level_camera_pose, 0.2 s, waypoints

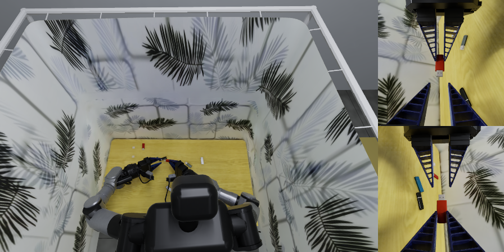R -127 1303 502, -74 30 60, 5 -87 49, 18. L -189 1301 506, 85 29 44, -5 87 -49, 33. Camera 1422, 0 86 51, 100 0 0
R468826376426530560505413549018 L453825376585529544495587451033

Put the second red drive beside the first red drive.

R468826376426530560505413549000 L453826376585530544495587450035
